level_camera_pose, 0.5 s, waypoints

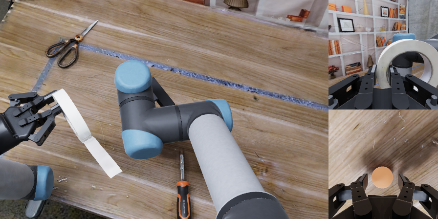R -64 1006 445, 0 100 0, 57 0 -82, 55. L -229 773 415, 82 0 57, 57 0 -82, 21. Camera 1043, 0 89 46, 100 0 0
R484752361500600500557500418055 L443693354582500557557500418021

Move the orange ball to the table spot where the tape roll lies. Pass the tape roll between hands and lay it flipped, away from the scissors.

R481730358457585470557500418055 L443693354582500557557500418000
